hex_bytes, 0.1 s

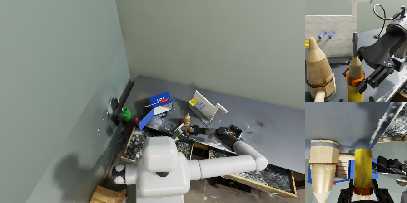R 282 1237 547, -82 46 33, -38 -1 -93, 39. L 261 1288 533, 79 32 52, 55 0 -84, 56. Camera 1340, -2 83 56, 100 2 0

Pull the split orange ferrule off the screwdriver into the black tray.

800800800800800800FFF8097FF8188017FF7F5344
